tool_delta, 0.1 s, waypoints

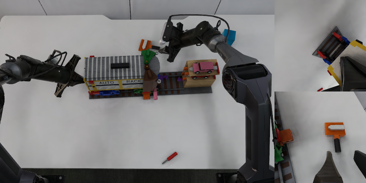R 105 791 537, -55 78 30, 28 -17 95, 46. L -212 759 364, 56 80 20, 51 -52 69, 0. Camera 845, -1 92 38, 100 1 0

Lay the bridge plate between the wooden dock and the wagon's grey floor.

R500501514500500500499 L501500500500500502500
